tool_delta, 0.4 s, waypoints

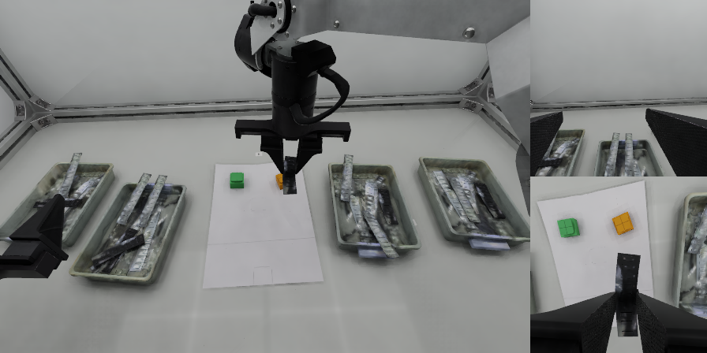R 34 312 311, 0 100 0, 100 0 -8, 21. L -310 251 198, 3 0 100, 100 -1 -3, 88. Camera 456, -2 73 68, 100 3 0

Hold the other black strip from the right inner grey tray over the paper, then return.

R502482489500500500490 L500500500500500500500
